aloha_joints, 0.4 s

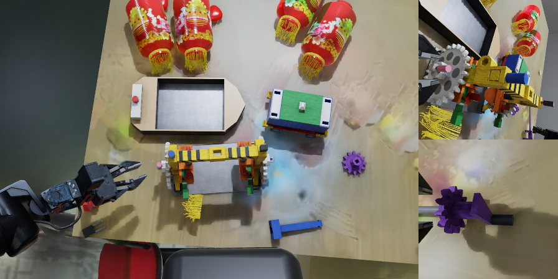R joints 3 -68 16 -89 118 -65 17, 304 -603 81, 14 -37 -92, -8 92 -38, 33. L joints -29 77 -84 -108 42 -15 -13, 321 196 145, 38 -78 -50, -90 -43 -1, 26. Camera 155 20 1162, 24 0 -97, 0 -100 0
[-0.515, 1.350, -1.461, -1.883, 0.737, -0.270, -0.235, 0.24, 0.049, -1.189, 0.285, -1.551, 2.058, -1.128, 0.292, 0.31]

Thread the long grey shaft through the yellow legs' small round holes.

[-0.515, 1.350, -1.461, -1.883, 0.737, -0.270, -0.235, 0.25, -0.022, -1.139, 0.362, -1.464, 2.153, -1.092, 0.222, 0.30]
